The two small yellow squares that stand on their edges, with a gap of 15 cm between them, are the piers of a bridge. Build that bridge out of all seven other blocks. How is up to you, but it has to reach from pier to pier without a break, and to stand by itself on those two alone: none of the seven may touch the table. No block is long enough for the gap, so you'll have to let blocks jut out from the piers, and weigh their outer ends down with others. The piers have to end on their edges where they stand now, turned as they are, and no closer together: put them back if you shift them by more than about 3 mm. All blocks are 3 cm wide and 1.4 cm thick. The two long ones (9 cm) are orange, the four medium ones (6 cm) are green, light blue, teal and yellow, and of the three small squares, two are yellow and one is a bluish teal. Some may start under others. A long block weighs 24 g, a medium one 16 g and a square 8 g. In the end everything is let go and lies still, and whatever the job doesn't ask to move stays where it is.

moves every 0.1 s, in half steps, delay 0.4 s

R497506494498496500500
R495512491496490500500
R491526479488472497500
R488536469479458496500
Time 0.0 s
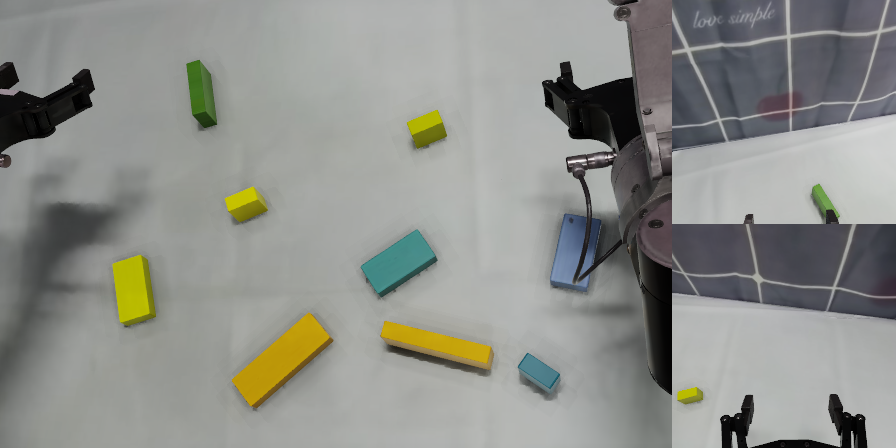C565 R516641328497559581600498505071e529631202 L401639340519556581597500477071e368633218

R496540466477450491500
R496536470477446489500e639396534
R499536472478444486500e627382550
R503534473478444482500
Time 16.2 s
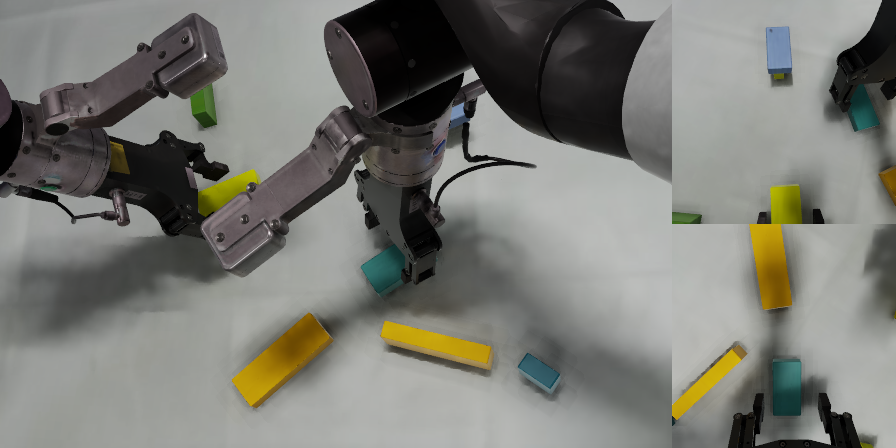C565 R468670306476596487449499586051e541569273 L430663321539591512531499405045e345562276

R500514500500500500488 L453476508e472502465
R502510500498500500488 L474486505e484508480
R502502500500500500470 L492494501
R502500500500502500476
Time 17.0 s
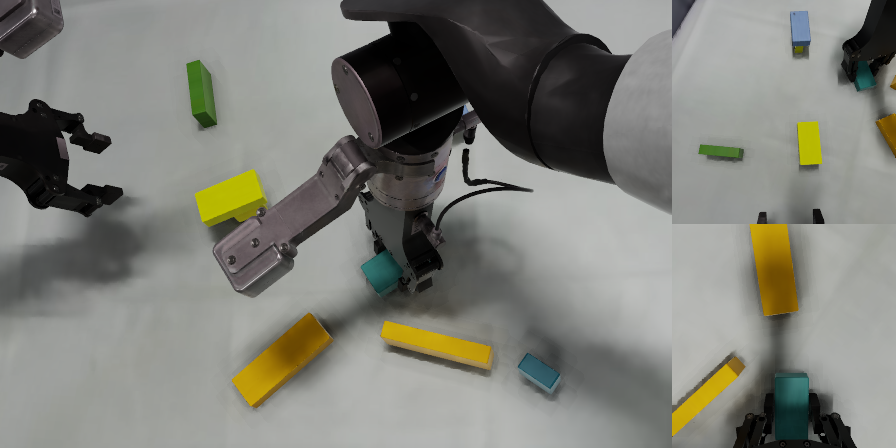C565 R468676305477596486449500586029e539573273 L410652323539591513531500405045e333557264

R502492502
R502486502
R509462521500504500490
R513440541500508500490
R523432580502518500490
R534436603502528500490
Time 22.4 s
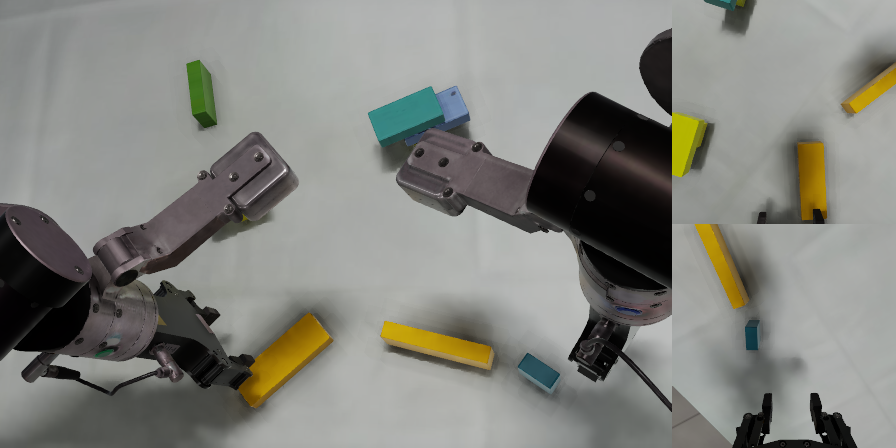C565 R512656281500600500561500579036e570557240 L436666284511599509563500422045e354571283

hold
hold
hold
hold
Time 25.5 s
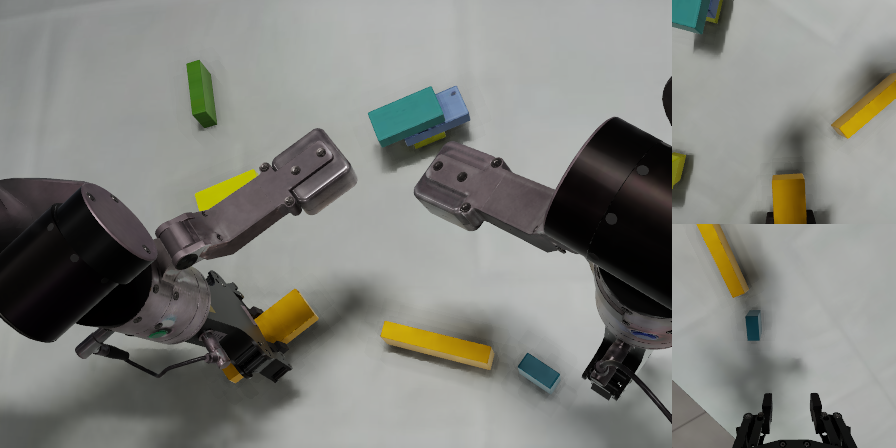C565 R513656280501600501562499579036e570556238 L440667294512599506552499414030e359574285

L485486540502506502490e513446509
L494496515e513458507
L495496507
hold
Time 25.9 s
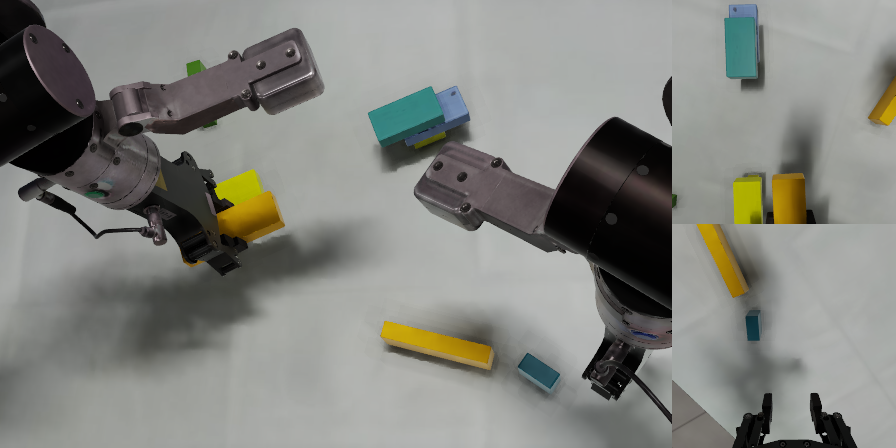C565 R513656280501600501562499579036e570556238 L434659313513599505533500406030e357568285

hold
hold
L505504507
L510508517
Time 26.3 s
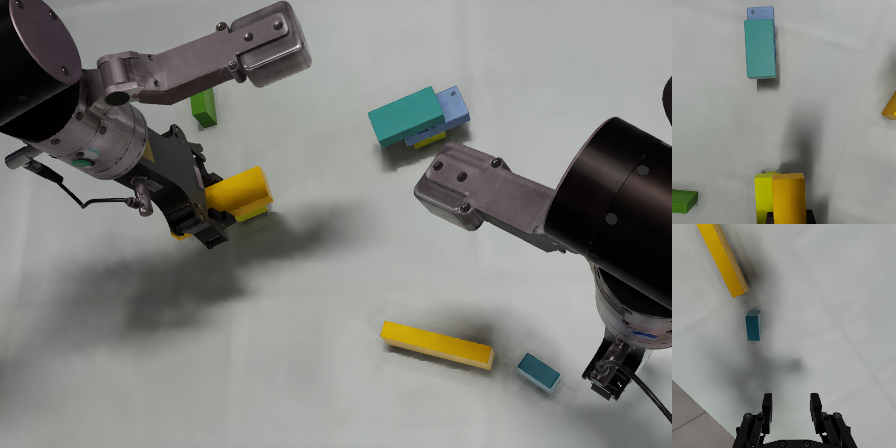C565 R513656280501600501562499579036e570556238 L434659315513599505532501405030e358563286

L513512527
L513516529e540474515
L513522525e542474517
L505520526
L504520516
L503522506
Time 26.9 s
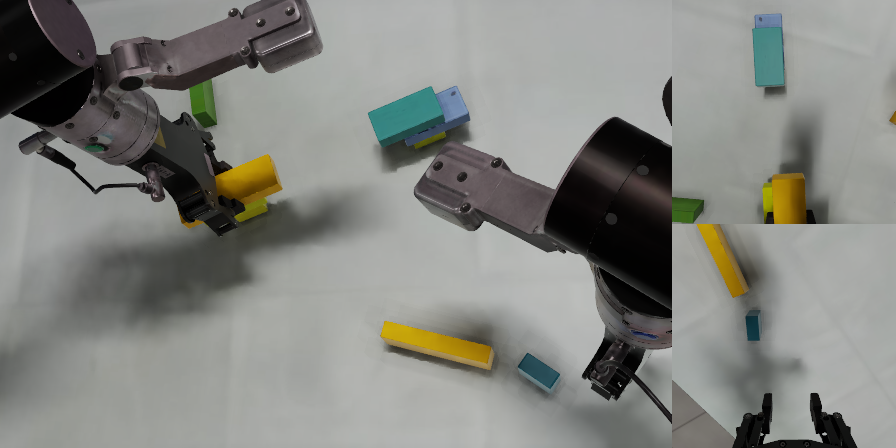C565 R513656280501600501562499579036e570556238 L437661320514599505532500405030e363562287

L500518500e515492504
L500510498e515484504
hold
hold
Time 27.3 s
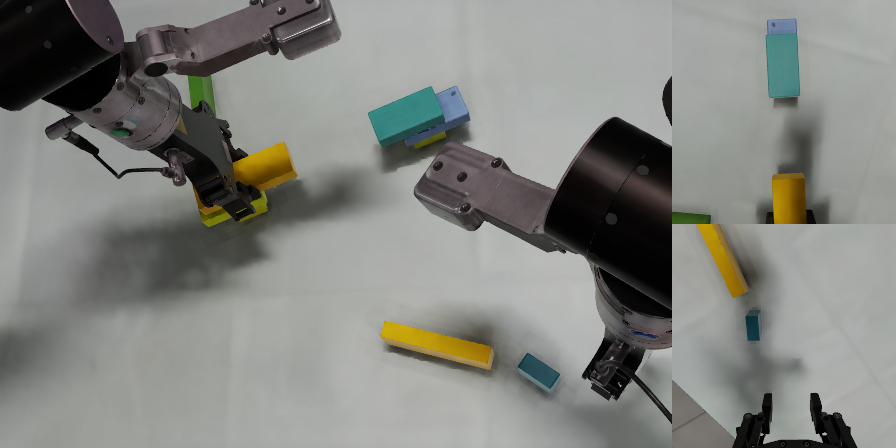C565 R513656280501600501562499579036e570556238 L438665322513599505532501405030e367559289

hold
hold
L500500500498500500517
L500500500498500500517
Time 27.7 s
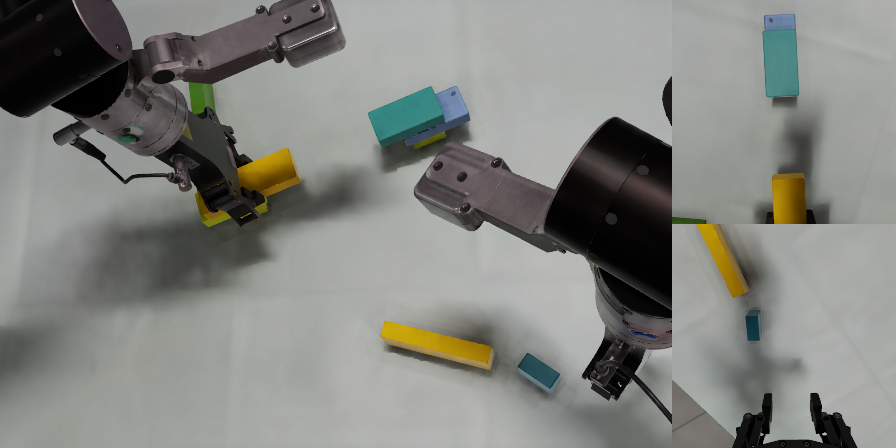C565 R513656280501600501562499579036e570556238 L437666322513599505531501405030e369559290

R490510501 L500494500500500500514
R478518501e482486534 L500490500
R454538499e467492564 L493464507500502498500e495464495
R439552499 L488440516500502496500e486448487
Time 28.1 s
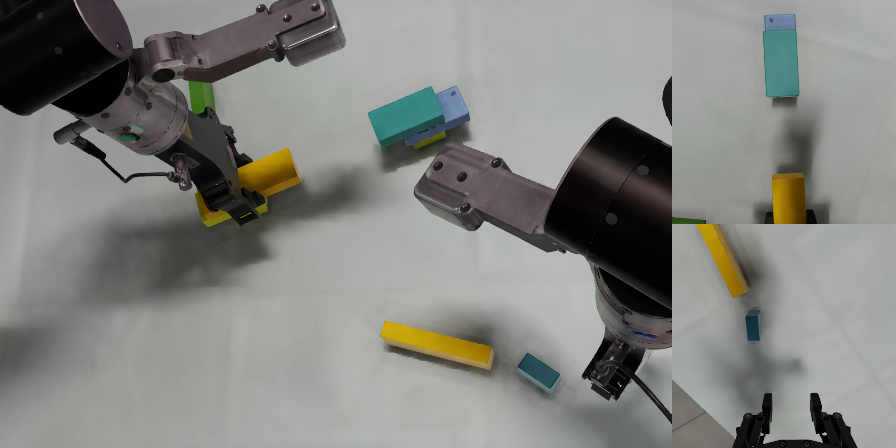C565 R513656280501600501562499579036e570555240 L438666322513599504532500405042e369558290

R451544496 L462454555505506487517
R471526495 L443484583507510477517
R490510501 L422516594507510475519
R498504502 L426532591507512473510
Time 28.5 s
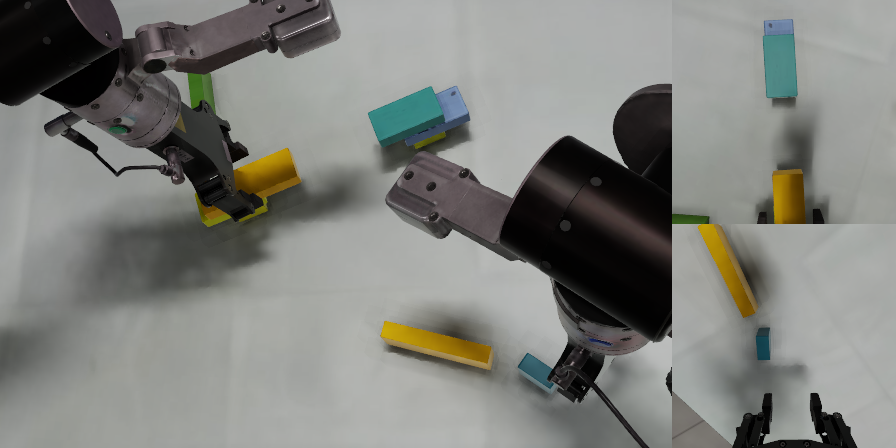C565 R504662280500600501562499578036e566555247 L437659324514599504530500405045e367555289

L434540572504508479506e473560495
L443540559501504488500e486562498
L470526536499502490500
Re495490505 L484516520
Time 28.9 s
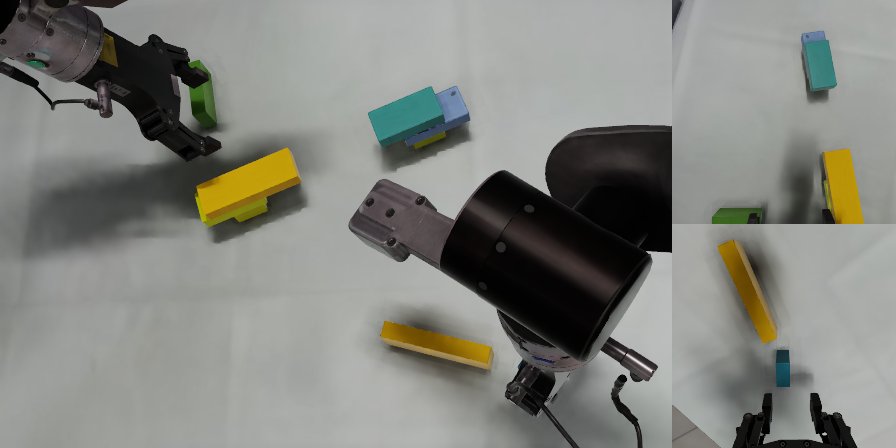C565 R501665279501600500562499579036e562557253 L425660343535593508519501402068e360556286

Re495490505 L496506504
hold
hold
hold
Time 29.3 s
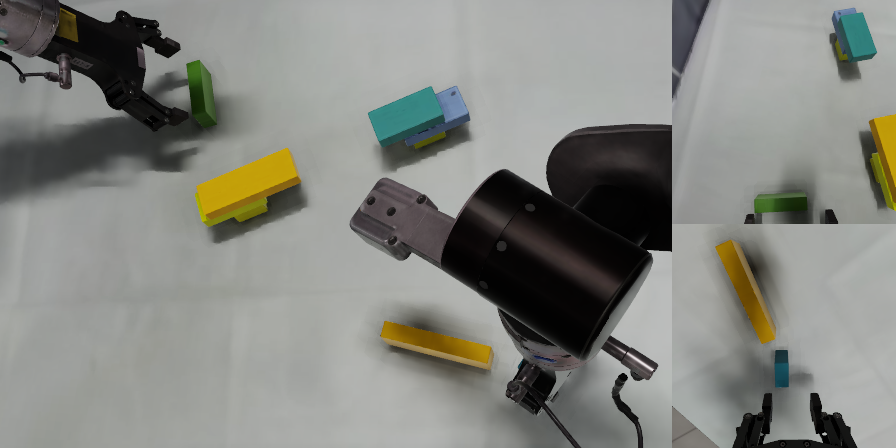C565 R501665280500600501562499579036e562556254 L418665350540591508518501402069e358562286

R492508499
R484514500
R484524500
R484530500
R488532499
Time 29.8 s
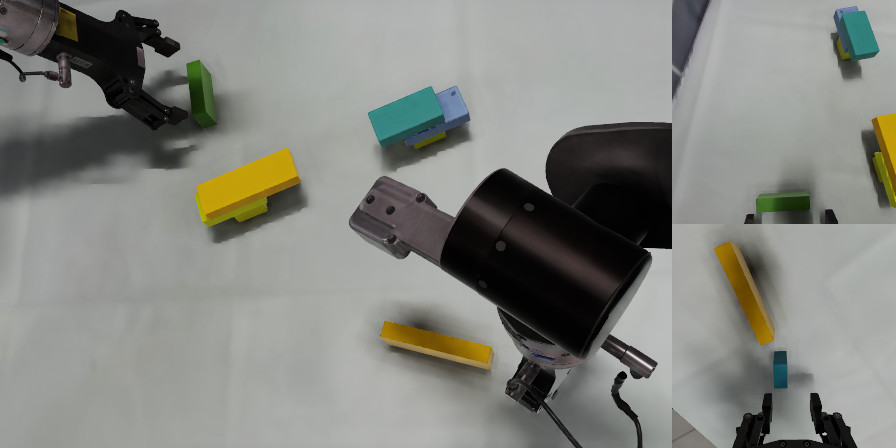C565 R500666280501600501562499578036e561556255 L418665350540591507518500402069e359563286

R492530499
R496526500
R500522498e500522500
R502514498498500500487e504518498
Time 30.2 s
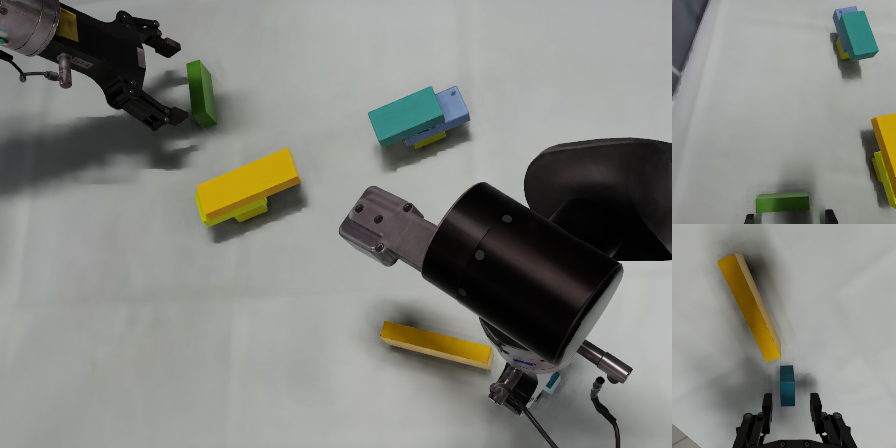C565 R497671280501600501562499579036e558559258 L418665350540591507517500402069e359563286

R500510498498500502487
R498504500500500502474
R500500500500500500481
R500498500500500500489
